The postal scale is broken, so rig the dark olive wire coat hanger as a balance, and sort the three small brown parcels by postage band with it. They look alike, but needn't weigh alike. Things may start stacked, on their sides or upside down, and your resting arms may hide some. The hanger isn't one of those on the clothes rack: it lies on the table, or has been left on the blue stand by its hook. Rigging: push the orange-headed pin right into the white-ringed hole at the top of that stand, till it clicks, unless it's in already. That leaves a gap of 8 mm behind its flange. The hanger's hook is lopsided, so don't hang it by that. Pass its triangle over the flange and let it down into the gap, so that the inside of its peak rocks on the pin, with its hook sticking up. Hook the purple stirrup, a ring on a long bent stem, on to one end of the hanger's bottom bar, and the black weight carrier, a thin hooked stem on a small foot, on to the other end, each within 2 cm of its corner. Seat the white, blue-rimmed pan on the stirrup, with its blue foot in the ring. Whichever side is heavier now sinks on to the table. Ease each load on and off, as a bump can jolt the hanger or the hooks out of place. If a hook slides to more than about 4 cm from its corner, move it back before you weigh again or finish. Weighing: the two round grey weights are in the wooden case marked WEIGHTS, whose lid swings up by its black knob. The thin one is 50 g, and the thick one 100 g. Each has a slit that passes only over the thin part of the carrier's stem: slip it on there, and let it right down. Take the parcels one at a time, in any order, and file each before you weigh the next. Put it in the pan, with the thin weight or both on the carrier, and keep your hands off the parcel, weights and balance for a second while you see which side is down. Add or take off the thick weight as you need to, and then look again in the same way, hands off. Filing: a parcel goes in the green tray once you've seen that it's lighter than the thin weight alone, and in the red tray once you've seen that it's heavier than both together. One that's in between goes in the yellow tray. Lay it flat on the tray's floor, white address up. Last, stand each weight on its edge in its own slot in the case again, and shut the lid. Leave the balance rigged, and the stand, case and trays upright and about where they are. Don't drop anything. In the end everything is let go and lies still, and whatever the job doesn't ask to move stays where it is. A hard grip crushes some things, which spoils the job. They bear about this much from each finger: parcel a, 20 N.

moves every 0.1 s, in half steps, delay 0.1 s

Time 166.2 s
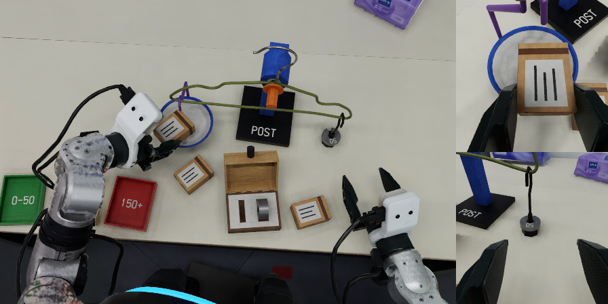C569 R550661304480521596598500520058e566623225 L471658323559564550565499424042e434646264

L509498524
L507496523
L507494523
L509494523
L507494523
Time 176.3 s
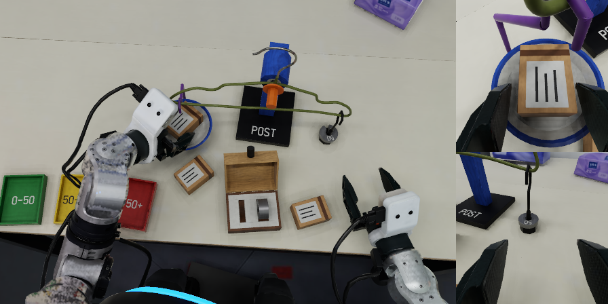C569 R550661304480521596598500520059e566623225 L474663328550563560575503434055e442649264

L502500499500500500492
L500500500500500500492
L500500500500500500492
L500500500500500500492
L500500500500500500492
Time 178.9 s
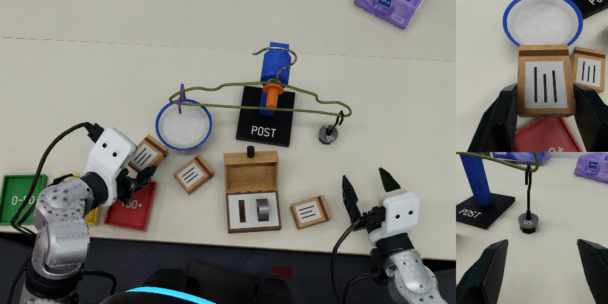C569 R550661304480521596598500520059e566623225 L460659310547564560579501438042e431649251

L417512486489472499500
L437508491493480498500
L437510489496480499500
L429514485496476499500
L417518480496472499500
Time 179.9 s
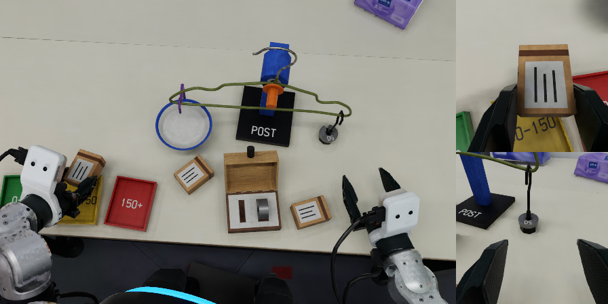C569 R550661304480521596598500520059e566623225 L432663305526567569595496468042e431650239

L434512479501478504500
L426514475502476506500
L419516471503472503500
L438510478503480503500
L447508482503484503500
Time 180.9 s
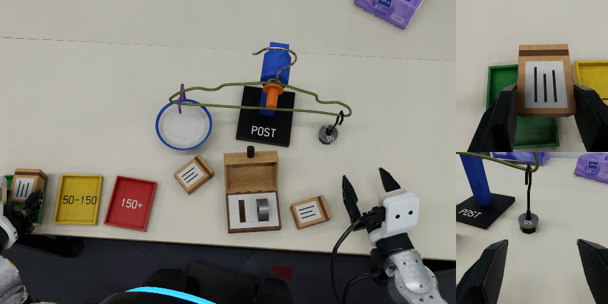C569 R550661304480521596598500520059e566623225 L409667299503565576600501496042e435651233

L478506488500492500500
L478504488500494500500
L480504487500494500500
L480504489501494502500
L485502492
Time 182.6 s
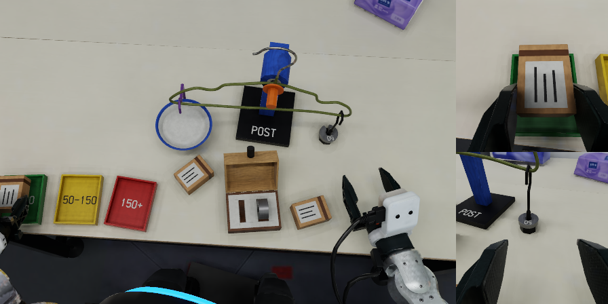C569 R550661304480521596598500520059e566623225 L403668296496564577600502503042e436651232

L502520499506500500500
L502518499507502502500
L500512500506502500500
L500512500
L500514500
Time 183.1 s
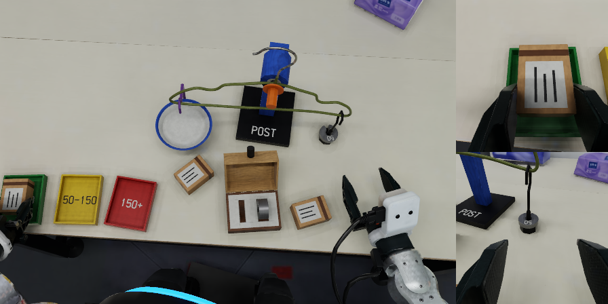C569 R550661304480521596598500520059e566623225 L403671296497561579600503502042e439652231

L502512501
L502506501
L502502501
L504502501500500500514
L504500501500500500511
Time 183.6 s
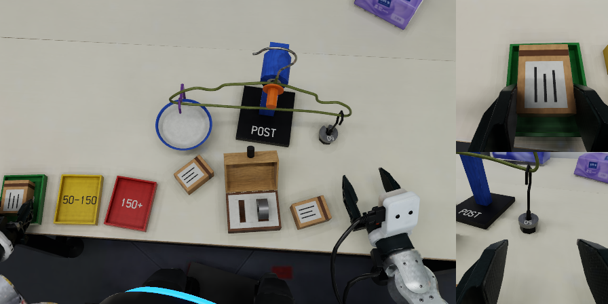C569 R550661304480521596598500520059e566623225 L402673296497561580600503502042e439652231

L504500501500500500507
hold
hold
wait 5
L500478485
L502456472
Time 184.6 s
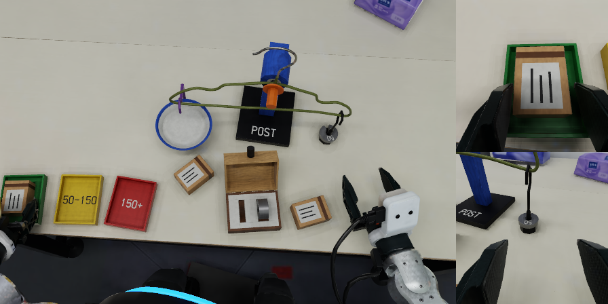C569 R550661304480521596598500520059e566623225 L403673296497560580600502502053e439652230

L521436488502510501515
L541428513507520502515
L566426543509532504509
L584430559509536504500
L583442557509536504500
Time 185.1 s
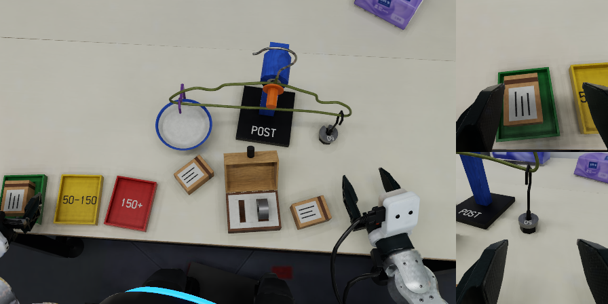C569 R550661304480521596598500520059e566623225 L408661296503558581600505493067e435650230

L573458546507530502500
L565468538504528501500
L571476532502528501500
L578488526502528499500
L581496521502528499500
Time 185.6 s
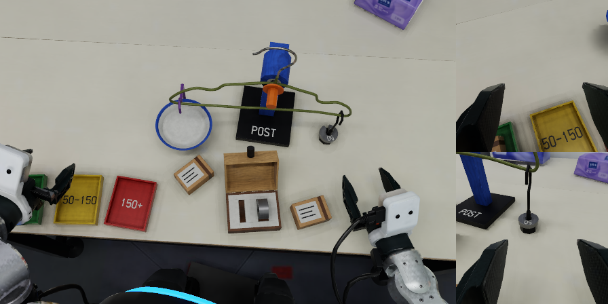C569 R550661304480521596598500520059e566623225 L426650307522553582595509469067e429649239

L580500519502528499500
L581506514502528499500
L585510513502528499500
L557508509502520499500
L554516501502518499500
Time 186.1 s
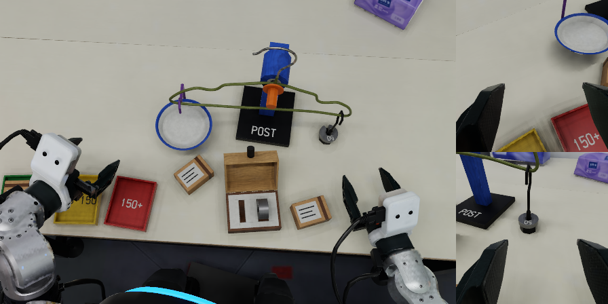C569 R550661304480521596598500520059e566623225 L445650311541551575585508448067e432650242

L559528496499520498500
L569536493499522496500
L568544489498522499500
L566550483497522497500
L561550480497522497500
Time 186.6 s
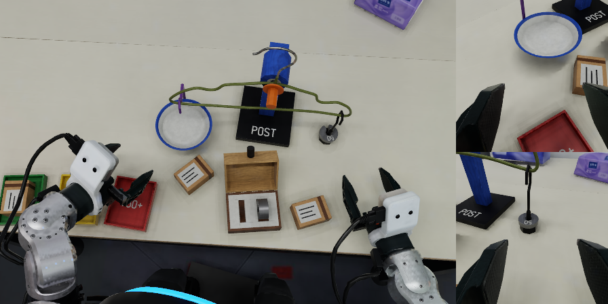C569 R550661304480521596598500520059e566623225 L458657309553551568577505436067e437652239

L546536487499516498500
L543530490499514498500
L539526491499512498500
L537528490497512497500
L528522490498510499500
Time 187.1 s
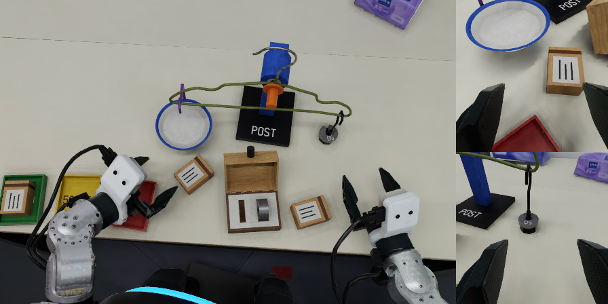C569 R550661304480521596598500520059e566623225 L467664306560551562571503429067e440652234

L524520491498508499500
L521516494499506498500
L519514494
L517512495499506498500
L517512495499506498500
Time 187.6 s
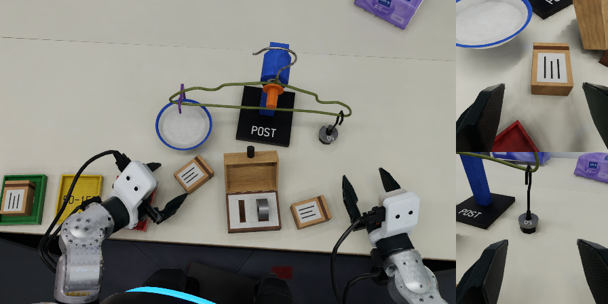C569 R550661304480521596598500520059e566623225 L471668304563551558567502426067e441652232

L517512495499506498500
L515508496
L510504497
L506502498
L506500498
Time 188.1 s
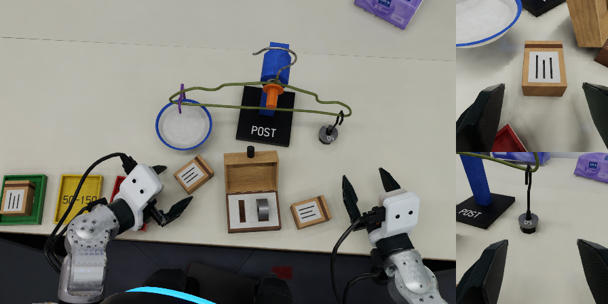C569 R550661304480521596598500520059e566623225 L473670304565551557565501424067e442652232

L506500498
L506500498
L504500501
L513510509500504500500
L521516517500506500500
L519516515
L516516512
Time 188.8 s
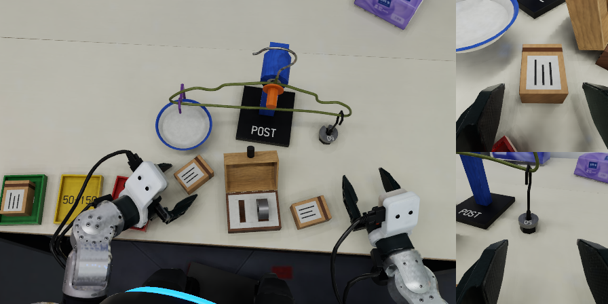C569 R550661304480521596598500520059e566623225 L476671305566550555564501423067e442653233

L514514513500502500500
L515512515500504500500
L511508509
L510508507
L513508509
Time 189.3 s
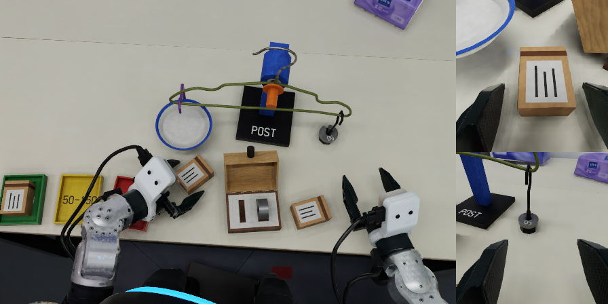C569 R550661304480521596598500520059e566623225 L478674307567551554562500422067e443653236

L513508511
L513508511
L509504508
L505500505
L503498503
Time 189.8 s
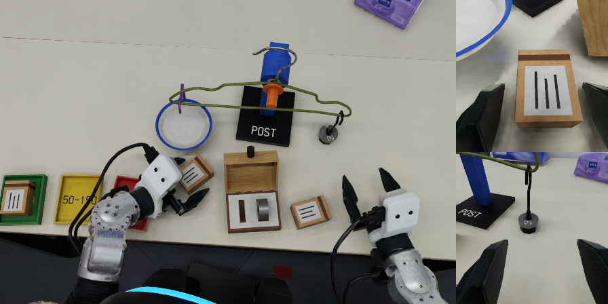C569 R550661304480521596598500520059e566623225 L480676309567551554562500422067e444654238

L503498503501500502495
L502498501501500502495
L502498501500500500492
L502496501502500499492
L501496502502500499492
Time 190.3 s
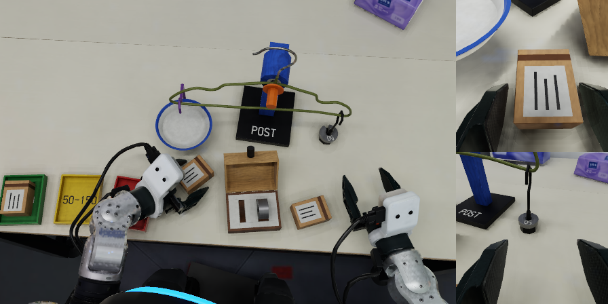C569 R550661304480521596598500520059e566623225 L480676309567552553562500422059e445654238

L501496502502500499492
L500498500502500499492
L500500500500500500492
L500500500500500500492
L500502500500500500492
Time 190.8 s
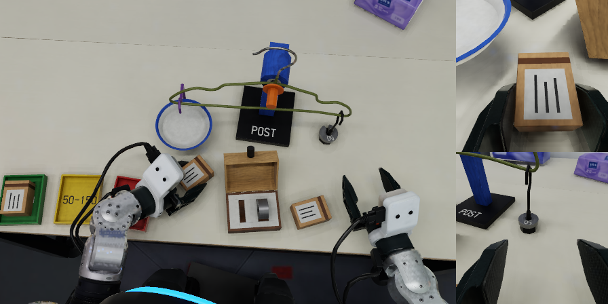C569 R550661304480521596598500520059e566623225 L481676309567551554562501422046e445654238

L500500500500500500492
L500500500500500500492
L500500500500500500495
L500500500500500500495
L500500500500500500506
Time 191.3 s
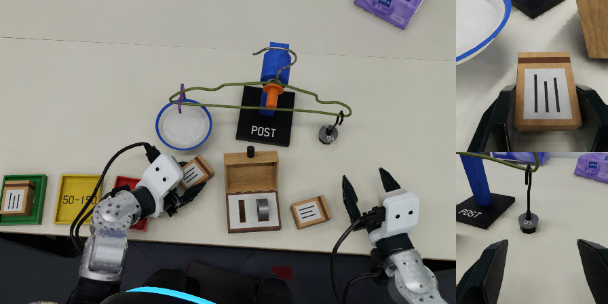C569 R550661304480521596598500520059e566623225 L481676309567551554562501422042e445654238

hold
hold
hold
L493482481
L485464463
L472458446
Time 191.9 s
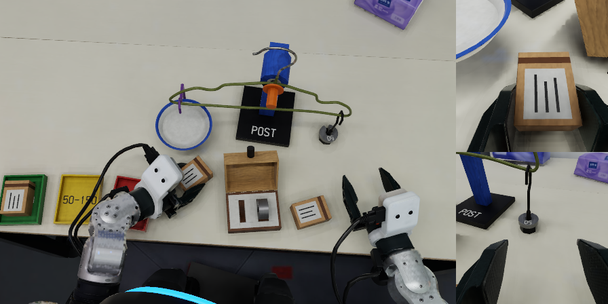C569 R550661304480521596598500520059e566623225 L480675307567551554563500422042e444654236

L462462440
L468474453
L462456492503498497500
L457442523503496497500
L448438552499492498500
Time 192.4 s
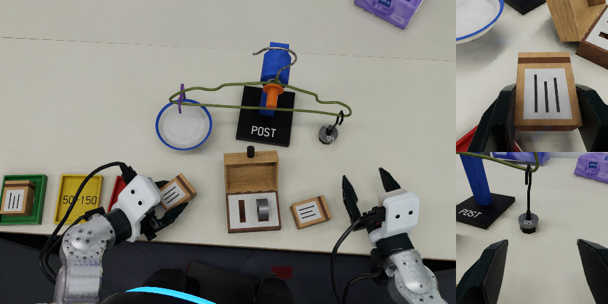C569 R550661304480521596598500520059e566623225 L473667299567551554563501422042e440651230

L452444566498492499500
L478466575495494497500
L501494575493494498500
L513510559493496498500
L517512553494498502500
